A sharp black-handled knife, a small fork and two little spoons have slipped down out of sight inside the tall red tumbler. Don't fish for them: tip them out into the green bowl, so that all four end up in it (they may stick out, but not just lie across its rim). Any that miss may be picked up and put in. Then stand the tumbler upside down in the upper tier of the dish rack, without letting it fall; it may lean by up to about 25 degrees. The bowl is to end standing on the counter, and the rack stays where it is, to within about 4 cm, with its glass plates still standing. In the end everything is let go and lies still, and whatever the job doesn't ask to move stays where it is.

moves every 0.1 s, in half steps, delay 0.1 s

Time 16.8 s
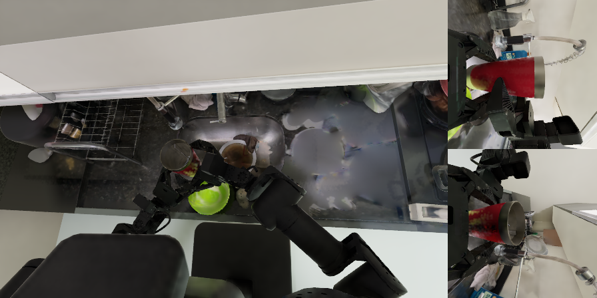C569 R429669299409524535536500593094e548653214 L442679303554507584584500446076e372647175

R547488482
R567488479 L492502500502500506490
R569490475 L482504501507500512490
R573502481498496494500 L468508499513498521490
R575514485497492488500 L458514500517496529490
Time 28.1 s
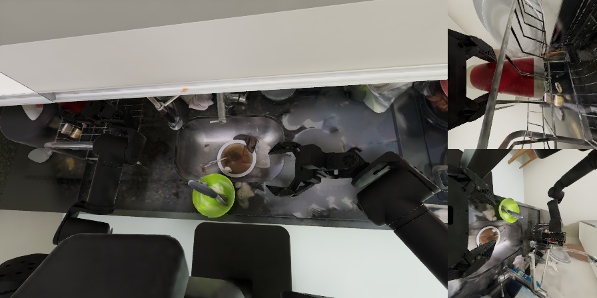C569 R495675288416553511512499599094e583614206 L334644353409493542458500409076e374653242

L502514500
L502514502
L504514502e494496502
L504514502
L504512502
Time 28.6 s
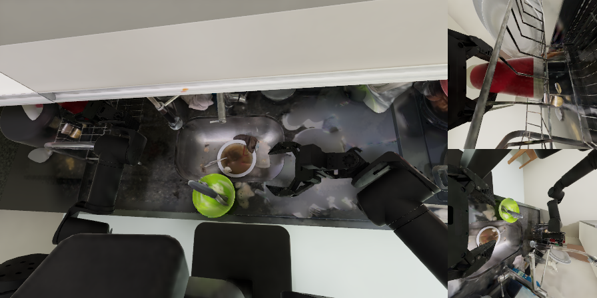C569 R495675288416553511512499599094e583614206 L334644353409492541458501409076e374653242

L504514502
L504514502
L504512500
L504512500
L504512500
L502512500
L502512500
L502512500
L502512500
L502512500498500498520
L502512500498500498520
L504510500498500500517
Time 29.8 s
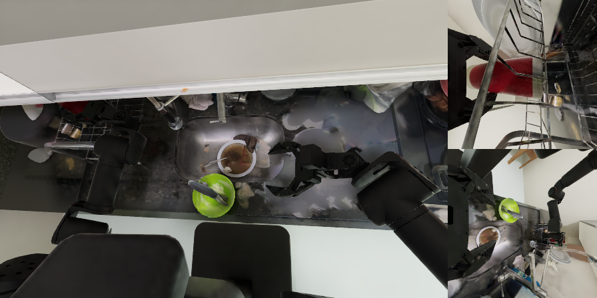C569 R495675288416553511512499599094e583614206 L334646353409493542458501409081e374653242

L500496500500500502509
hold
hold
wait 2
L512484493
L526470489
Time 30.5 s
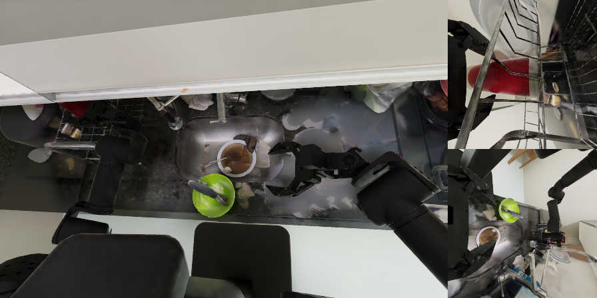C569 R495675288416553511512499599094e583614206 L334646353409493542458500409095e374653242

L545454482
L557444477
L559440477
L555444480
L534466489e520506503
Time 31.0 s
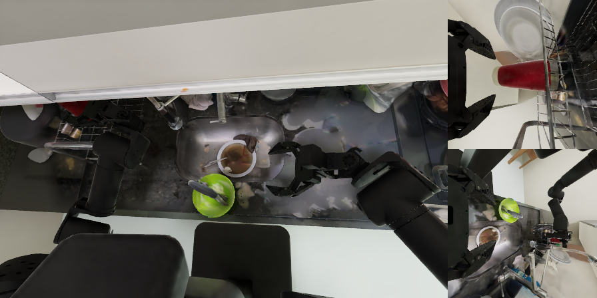C569 R495675288416553511512499599094e583614206 L345633348409492541459499409095e375654242

L516488499e516506499
hold
hold
hold
hold
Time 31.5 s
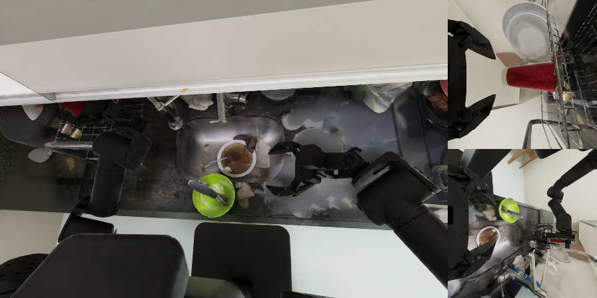C569 R495675288416553511512499599094e583614206 L348630347409492542458500409095e377654242

hold
hold
hold
hold
hold
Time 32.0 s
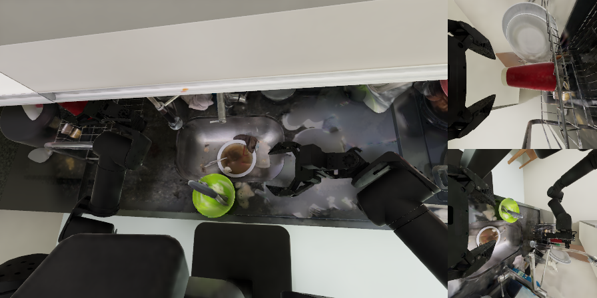C569 R495675288416553511512499599094e583614206 L348630347409493542458500409095e377654242

hold
hold
hold
hold
hold
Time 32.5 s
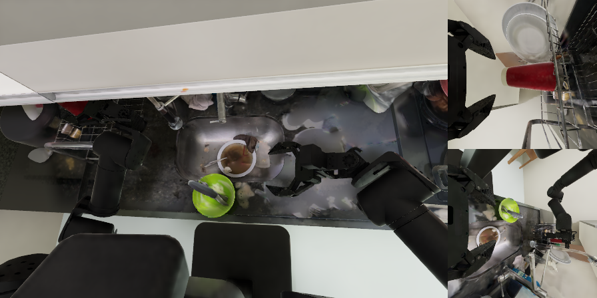C569 R495675288416553511512499599094e583614206 L348631347409493542458500409095e377654242

done
